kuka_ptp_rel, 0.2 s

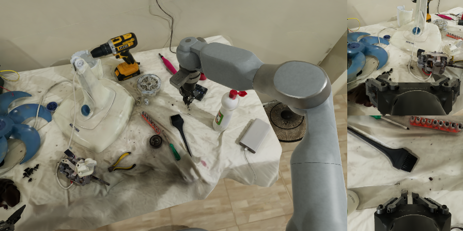R joints -144 -76 84 58 27 3 -70, 610 -129 30, 0 0 -100, 81 59 0, 10. L joints 143 -52 -113 -120 -52 34 51, 299 475 165, 75 -28 -60, -36 -93 -1, 102. Camera 95 33 846, 50 -10 -86, -19 -98 0

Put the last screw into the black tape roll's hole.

R: PTP_REL {A1 -1.07, A2 0.04, A3 -0.34, A4 -0.03, A5 -0.50, A6 -0.09, A7 1.08}
R: GRIP(10.6)
